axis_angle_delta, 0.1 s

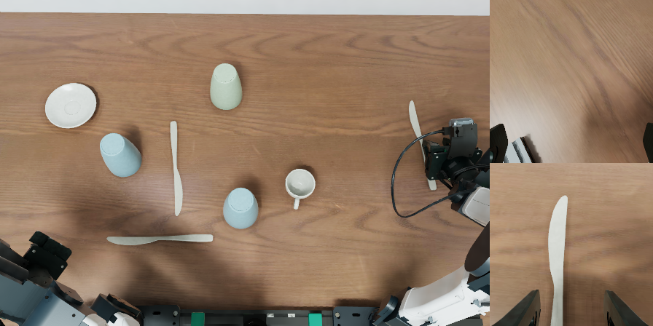R 381 -404 43, 80 5 -60, 9 -100 3, 43. L 99 410 160, 36 58 -73, 85 -53 1, 90. Camera 28 35 899, 34 -1 -94, 0 -100 1

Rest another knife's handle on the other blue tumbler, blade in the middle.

right position: -1.2 0.9 -2.4; rotation: 0.46 0.89 -0.03 3.3; gripper: 4.4
left position: 0.0 0.0 0.0; rotation: -0.53 -0.51 0.68 0.1; gripper: 9.0
